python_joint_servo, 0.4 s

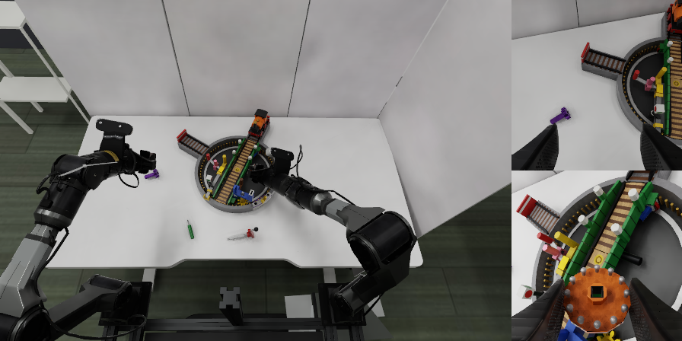R joints 33 96 -47 -24 -5 63, 362 -60 142, 64 47 -61, 14 -85 -52, 45. L joints -12 62 -62 0 50 0, 305 246 303, 66 -15 -74, -20 -98 2, 58. Camera -106 -36 939, 51 -2 -86, 1 -100 3
right.servo_j([0.573, 1.683, -0.829, -0.424, -0.096, 1.095])
right.gripper.move(0.045)
left.servo_j([-0.205, 1.086, -1.084, -0.001, 0.873, 0.004])
left.gripper.move(0.058)

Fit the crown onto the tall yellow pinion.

right.servo_j([0.542, 1.696, -0.782, -0.707, -0.280, 0.992])
right.gripper.move(0.000)
